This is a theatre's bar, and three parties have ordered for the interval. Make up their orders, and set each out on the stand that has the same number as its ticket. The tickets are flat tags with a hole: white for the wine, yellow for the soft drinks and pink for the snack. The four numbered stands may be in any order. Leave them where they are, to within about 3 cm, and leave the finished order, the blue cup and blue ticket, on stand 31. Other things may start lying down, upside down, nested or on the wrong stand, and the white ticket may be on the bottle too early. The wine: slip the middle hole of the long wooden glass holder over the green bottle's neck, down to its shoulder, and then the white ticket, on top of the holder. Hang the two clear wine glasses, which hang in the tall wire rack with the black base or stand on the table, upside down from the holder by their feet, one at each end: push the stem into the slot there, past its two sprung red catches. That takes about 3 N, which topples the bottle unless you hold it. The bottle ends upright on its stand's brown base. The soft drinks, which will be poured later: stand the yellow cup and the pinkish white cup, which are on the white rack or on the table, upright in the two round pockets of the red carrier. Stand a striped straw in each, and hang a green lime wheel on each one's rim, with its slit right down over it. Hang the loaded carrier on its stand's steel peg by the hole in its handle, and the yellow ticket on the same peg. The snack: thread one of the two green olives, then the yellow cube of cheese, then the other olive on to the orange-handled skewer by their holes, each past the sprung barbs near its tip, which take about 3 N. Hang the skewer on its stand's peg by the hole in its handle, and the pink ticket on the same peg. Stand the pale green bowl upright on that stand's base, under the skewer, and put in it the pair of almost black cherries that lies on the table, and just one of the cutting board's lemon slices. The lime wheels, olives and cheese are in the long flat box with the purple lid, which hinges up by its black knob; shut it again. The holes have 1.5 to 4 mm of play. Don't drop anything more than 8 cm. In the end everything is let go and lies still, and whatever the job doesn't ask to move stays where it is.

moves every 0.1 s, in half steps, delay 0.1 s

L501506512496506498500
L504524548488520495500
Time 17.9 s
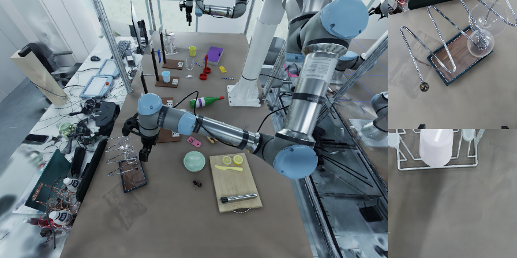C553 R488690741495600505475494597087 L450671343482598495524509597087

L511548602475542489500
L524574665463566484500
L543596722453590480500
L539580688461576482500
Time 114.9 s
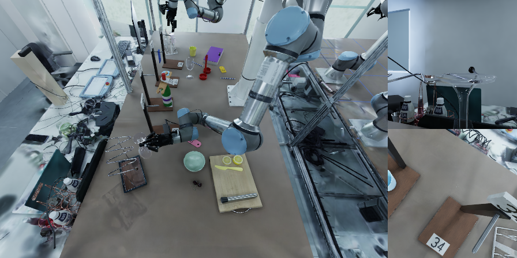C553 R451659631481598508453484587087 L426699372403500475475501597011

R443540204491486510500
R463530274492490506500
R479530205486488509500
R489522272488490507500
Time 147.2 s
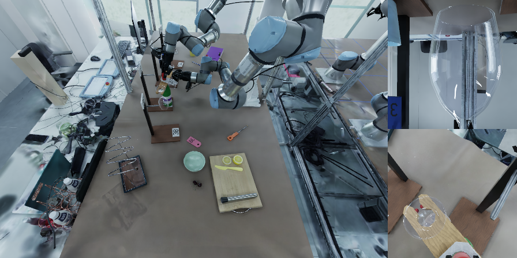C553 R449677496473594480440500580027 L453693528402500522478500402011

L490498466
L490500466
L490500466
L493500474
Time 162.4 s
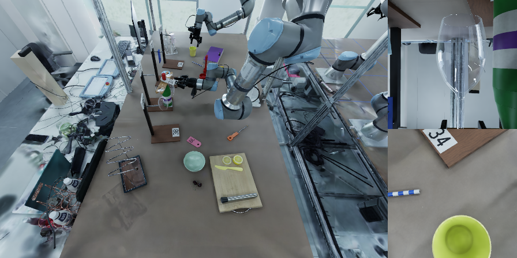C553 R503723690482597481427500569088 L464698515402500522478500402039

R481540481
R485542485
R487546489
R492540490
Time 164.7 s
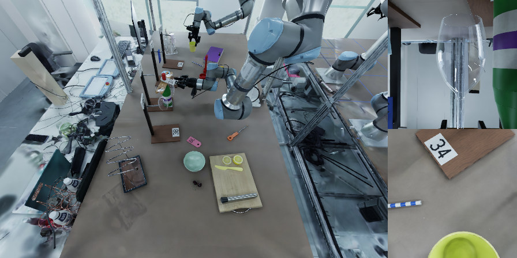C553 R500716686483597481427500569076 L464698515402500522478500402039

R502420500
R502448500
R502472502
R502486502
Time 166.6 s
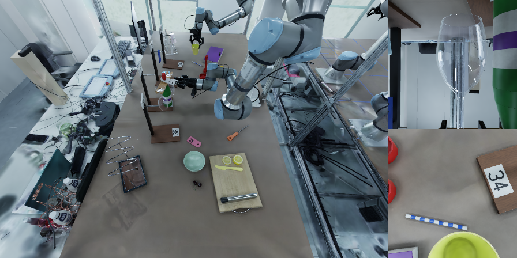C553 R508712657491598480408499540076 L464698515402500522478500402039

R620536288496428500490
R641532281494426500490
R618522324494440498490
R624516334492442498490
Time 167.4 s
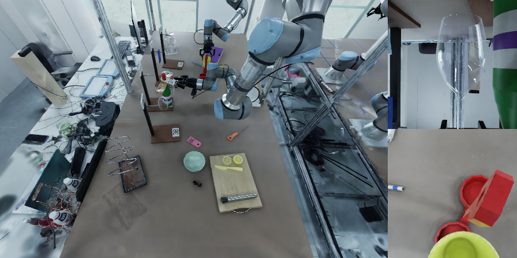C553 R535719614503597475401500490076 L464698515402500522478500402039

R513500483
R506500492
R504500494
hold
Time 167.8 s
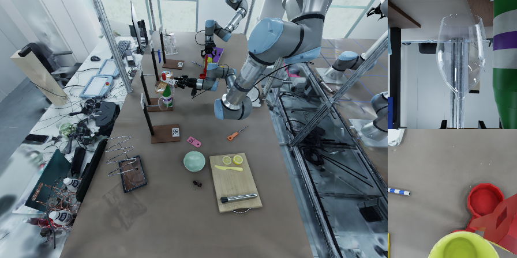C553 R537719612503597474401500488076 L464698515402500522478500402039

hold
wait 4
R498512502
R498524504498504500490
R498536504498506500490
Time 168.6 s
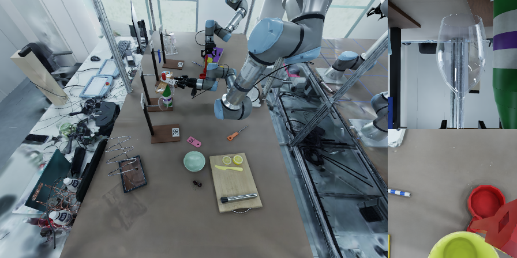C553 R537719612503597474401500488076 L464698515402500522478500402039

R498542504498508500490
R498546504498506500490
R500548504
R500548502
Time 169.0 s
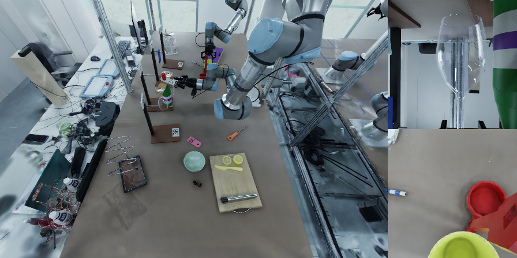C553 R537723612503596473400500491076 L464698515402500522478500402039

R500546502
R500536502500500500514
R500524502500500500512
R500514502500500500512
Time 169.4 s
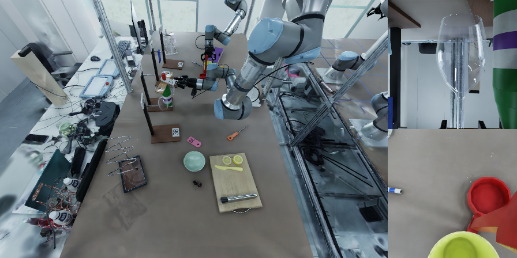C553 R537728612502596473400500491076 L464698515402500522478500402039

R500508500500500500512
R500504500500500500508
hold
hold
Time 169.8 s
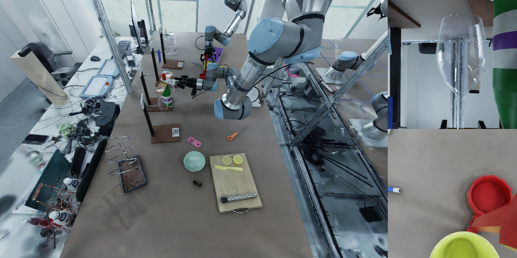C553 R537729612502596473400500491088 L464698515402500522478500402039

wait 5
R500484506
R498468510
R499438516
R499414520
R499408520
R499410518
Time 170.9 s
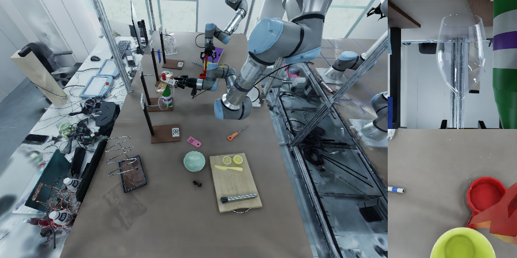C553 R536724614502596473400500491088 L464698515402500522478500402039

R501434514
R500456510
R500474506
R500486504
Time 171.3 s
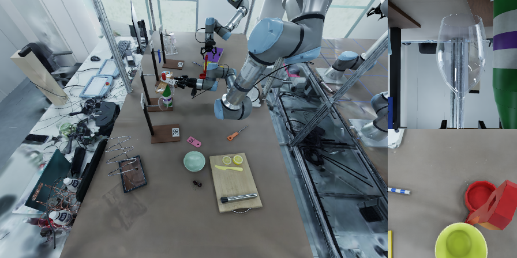C553 R536715615502596473400500491088 L464698515402500522478500402039

R500492504
R500496502
hold
hold
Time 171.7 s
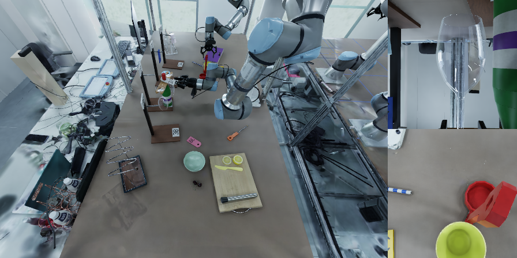C553 R536714616502596473400500491088 L464698515402500522478500402039

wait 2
R485506511502506500500
R446512539504520502500
R384520584506544504500
R317522639508570508500
R338518624506562508500
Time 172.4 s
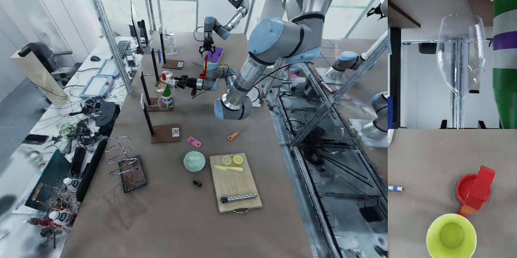C553 R530715620500597474400499499088 L464698515402500522478500402039

R294508674506582510500
R345504638504562508500
R303490696502584510500
R349488656500564508500
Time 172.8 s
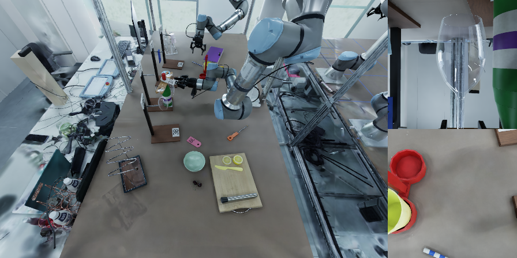C553 R508717638489597479404495529088 L464698515402500522478500402039

R313468719498588510500
R356472673496568508500
R329448737494588510500
R373456684494568508500
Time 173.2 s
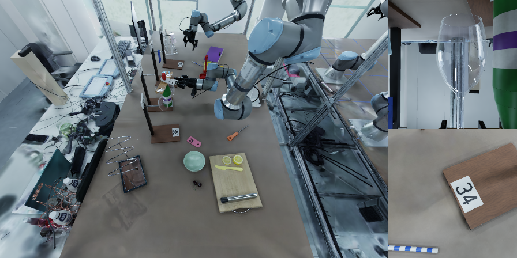C553 R488714661479597484419492558088 L464698515402500522478500402039

R358434741491584512500
R395446685493564510500
R389428728489578513500
R398416745485582515500
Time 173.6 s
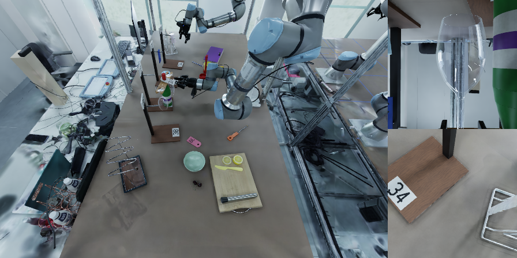C553 R472708687471595489441491580088 L464698515402500522478500402039

R422430700487566511500
R435430691487562511500
R455444648488548509500
R469460604492534506500
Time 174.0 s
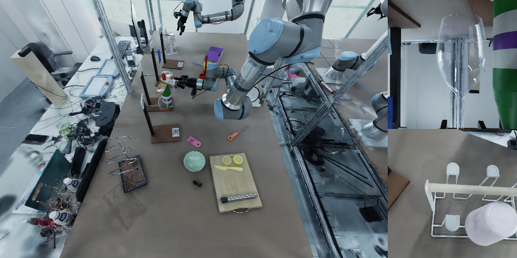C553 R462699712464593494468494594088 L464698515402500522478500402039

R481474565496520504500
R490486535498512502500
R493492516
R496496506
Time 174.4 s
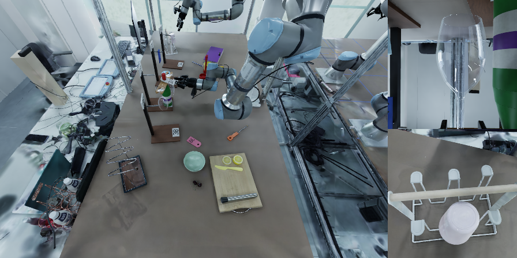C553 R459696722462592496479495598088 L464698515402500522478500402039

R496498504
hold
hold
hold
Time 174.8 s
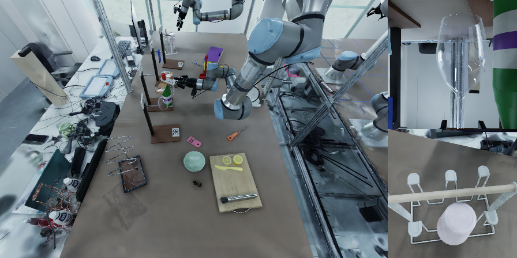C553 R459695723461592496480496598088 L464698515402500522478500402039

hold
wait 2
R494504496498506500482
R488506495496516500482
R478510491492528500482
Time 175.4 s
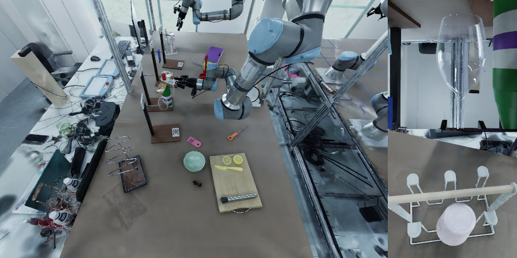C553 R458695723461592496481496598087 L464698515402500522478500402039

R469516487490538500490
R471514489490536500500
R467516488490540498500
R465518488488542499500
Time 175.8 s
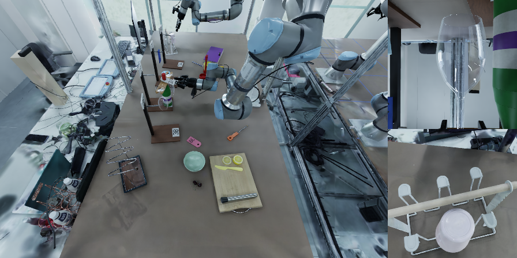C553 R455696722461592498494499600070 L464698515402500522478500402039

R469516489490538498500
R470522491490534498500
R470526491492530498500
R472528493494526498500
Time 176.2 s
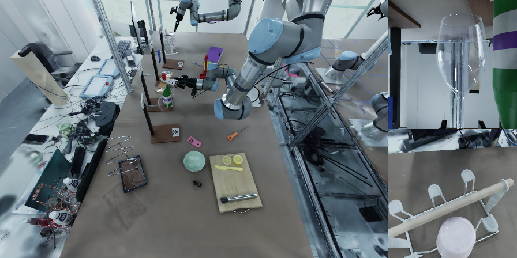C553 R451698721461592501510503599070 L464698515402500522478500402039

R474534493494520500500
R476538495496514500500
R478538495498510500500
R480542497
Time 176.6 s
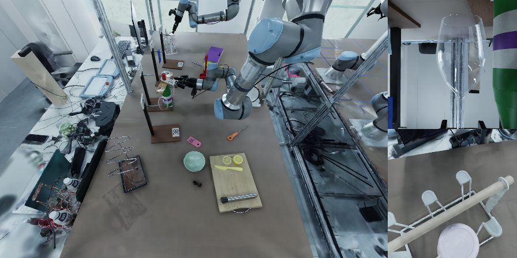C553 R448702721462592502519506598070 L464698515402500522478500402039

R480542497
R482542499
R482544499
R482544499
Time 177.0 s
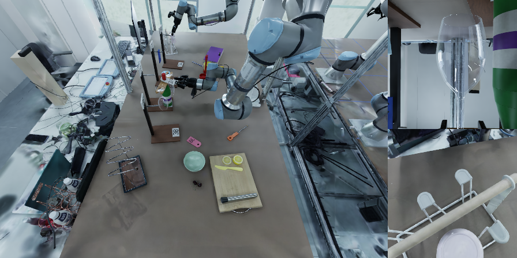C553 R446707721462592503521506598070 L464698515402500522478500402039

R482542499
R488532499500500500460
R492522498500500500460
R496512498500500500460
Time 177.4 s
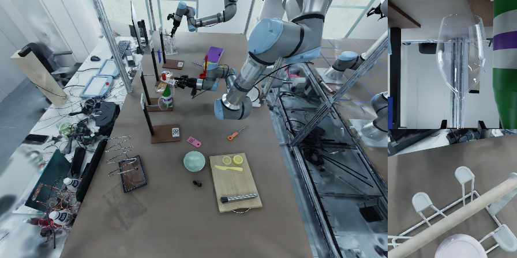C553 R444712721462592503522506597069 L464698515402500522478500402039

R498506498
R500504498500498500460
R502502498500498500460
R502502498500498500460
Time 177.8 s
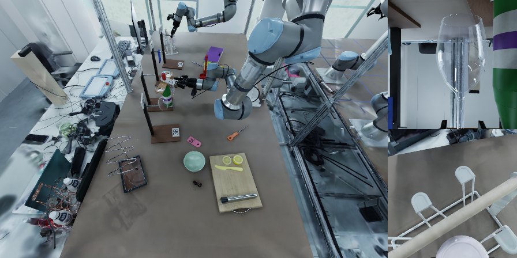C553 R443712721462592503521506597062 L464698515402500522478500402039

hold
R502502498
R502502498
hold
R502480500
R502458500
R502416500
R500380502
R500354502
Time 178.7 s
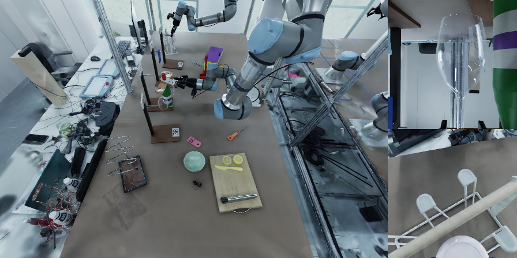C553 R443708720462592502520506598062 L464698515402500522478500402039

R500338502
R502330502
R502326502
R502342502
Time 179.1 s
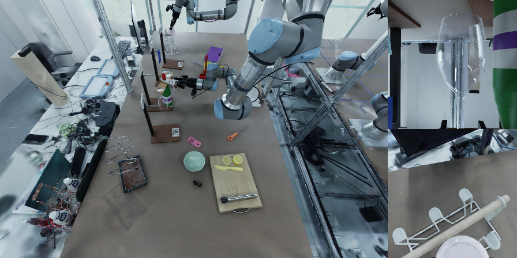C553 R444690720462592502521506598062 L464698515402500522478500402039

R500358500
R498398500
R498434500
R498460500
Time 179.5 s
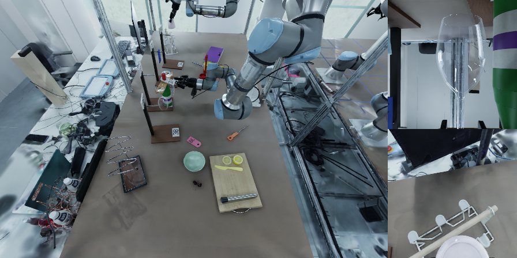C553 R444674720462592502521506598062 L464698515402500522478500402039

R498478500
R498486500
R498490500
R498492500
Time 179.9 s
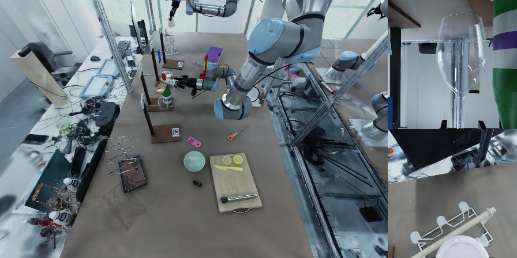C553 R444671720462592502521506598062 L464698515402500522478500402039

R498496500
hold
hold
hold
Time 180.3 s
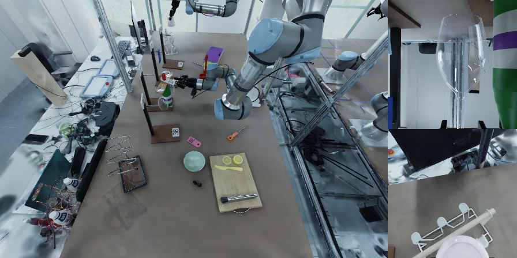C553 R444670720462592502521506598062 L464698515402500522478500402039

hold
L502502502500502498500
L507504512502510496500
L515508525504520492500
L526510541507534488500
L543508556509548484500
L563502569511562481500
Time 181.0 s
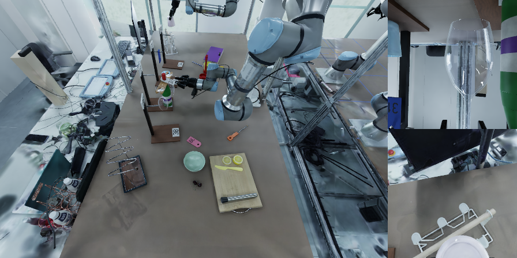C553 R443670720461592502521506598062 L466699518405504531469503405039

L588490576513572479500
L614476578513582481500
L640458575513588483500
L663442566513590485500
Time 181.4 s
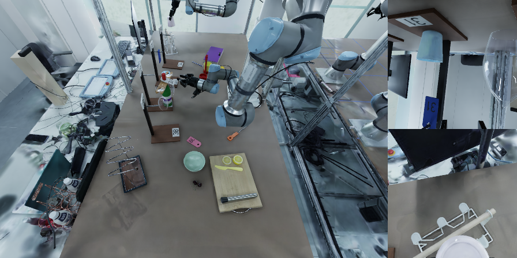C553 R443670720462592502521506598062 L475699527417508555446510417039

L679428553513592489500
L686418537512588493500
L683414521512582497500
L671416508510572500500
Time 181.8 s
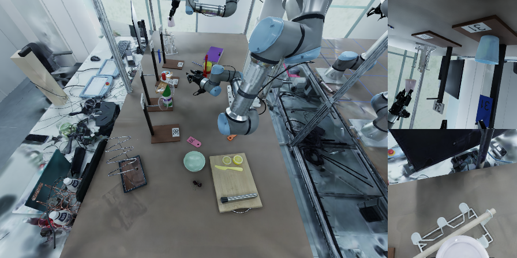C553 R443670720462592502521506598062 L495691534444509582420518443039

L646426499508560502500
L610442495506544502500
L570460495504528502500
L540476494502516502500
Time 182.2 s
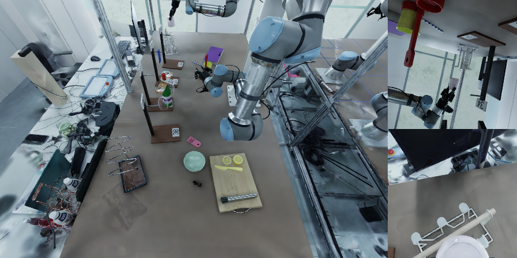C553 R443670720462592502521506598062 L514683535467505594408520467039

L520486497502508500500
L508492498
L502496498
hold
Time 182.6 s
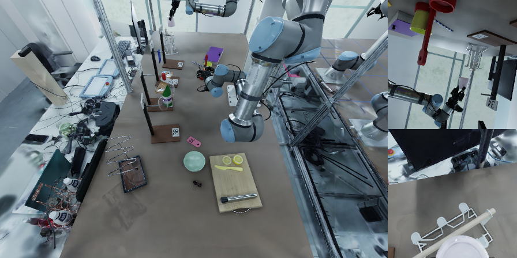C553 R444670720462592502521506598062 L517681534472505596406520472039

R499504478
R498520422496496504490
R502542340493490510490
R515560245485484515490
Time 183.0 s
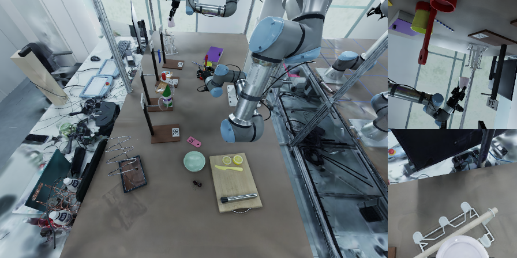C553 R443671717461592502520506598062 L517680534472504596406520472039

R517552275487486515490
R544558215477482515490
R539542284481488511490
R571542228471484513490
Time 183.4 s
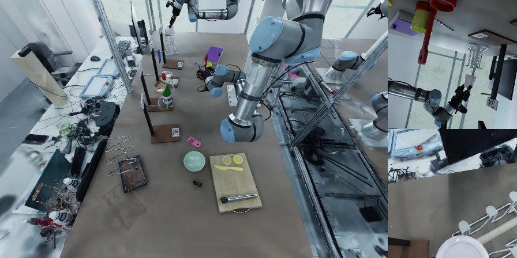C553 R445678689456590494514513598062 L517680534472504596406520472039

R560530291476488509490
R592526243466484510490
R574516304474488507490
R601512275466486506490
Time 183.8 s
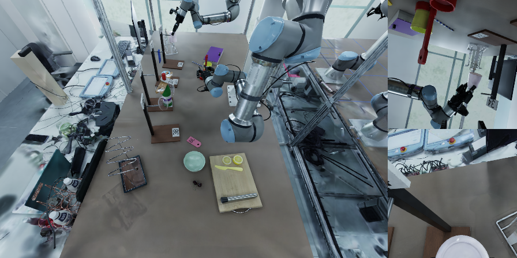C553 R453682661453586482507524597062 L517680534472504596406520472039

R611504278464486504490
R605500307466488502490
R579496360474492501490
R552496413484494499490
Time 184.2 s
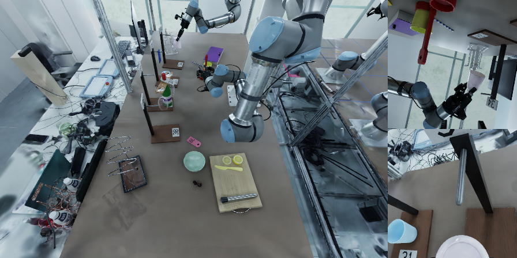C553 R465684635453582468502537593062 L517680534472504596406520472039

R530496452490498500490
R515498475
R507498488
R504498494
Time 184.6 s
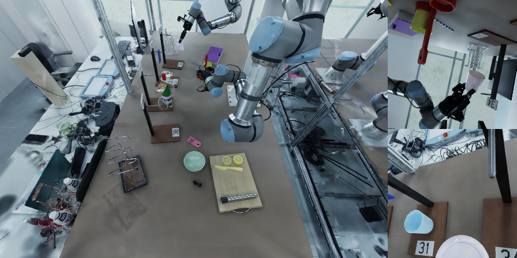C553 R470683627453580463500542591062 L517680534472504596406520472039

R502498496
hold
hold
hold
